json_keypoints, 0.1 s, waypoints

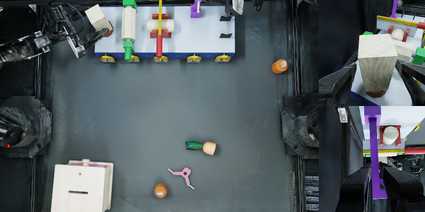R 350 -111 187, 3 76 -65, -100 4 0, 11. L 309 179 137, 46 -85 -27, -88 -48 1, 61. Camera -5 -37 868, 8 6 -99, 0 -100 -6
{"right": {"points": [346.1, -201.9, 264.7, 365.9, -111.2, 187.0, 334.6, -109.9, 187.0]}, "left": {"points": [253.8, 281.0, 169.2, 272.9, 159.9, 137.4, 344.2, 198.4, 136.5]}}

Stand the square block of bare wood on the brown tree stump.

{"right": {"points": [348.9, -205.3, 251.1, 362.4, -113.0, 174.9, 342.1, -112.1, 175.1]}, "left": {"points": [244.1, 291.1, 174.2, 262.8, 169.9, 142.5, 334.4, 208.5, 141.5]}}
